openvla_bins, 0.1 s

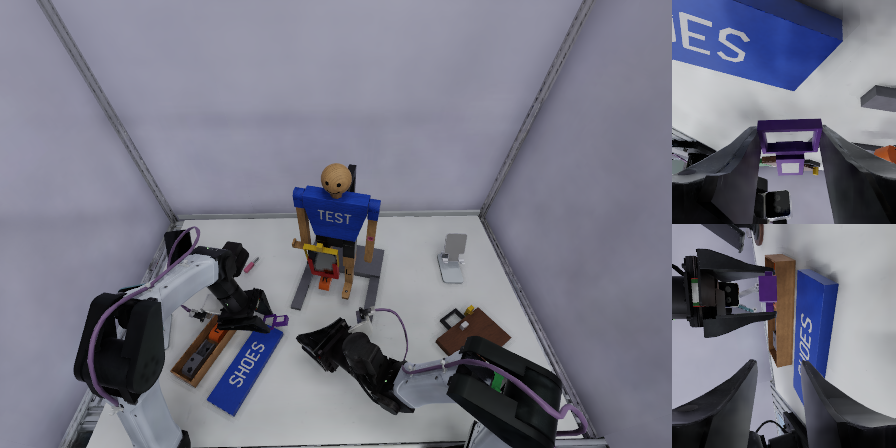R -72 283 750, -67 -26 70, 30 77 57, 34. L -186 254 812, 26 75 61, 4 -64 77, 41. Camera 836, 0 -69 -72

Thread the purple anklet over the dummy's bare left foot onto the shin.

126 128 129 129 130 129 97 128 128 128 128 128 128 0
